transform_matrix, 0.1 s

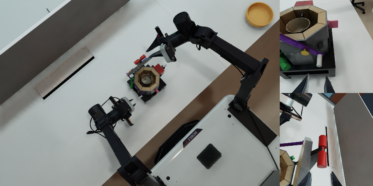R 454 -73 321, 36 85 -38, 77 -4 63, 27. L 377 116 138, -3 -91 -42, -99 9 -11, 23. Camera 204 200 1200, 17 -13 -98, -69 -73 -2
right matrix: -0.524 0.772 0.361 0.454 0.523 -0.043 0.851 -0.073 0.672 0.635 -0.381 0.321; gripper: 0.027
left matrix: -0.135 -0.990 -0.034 0.377 -0.413 0.088 -0.906 0.116 0.901 -0.108 -0.421 0.138; gripper: 0.023

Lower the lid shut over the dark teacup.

right matrix: -0.523 0.773 0.360 0.454 0.523 -0.043 0.851 -0.074 0.673 0.633 -0.382 0.321; gripper: 0.028
left matrix: -0.106 -0.994 -0.038 0.378 -0.361 0.074 -0.930 0.108 0.927 -0.085 -0.366 0.133; gripper: 0.024
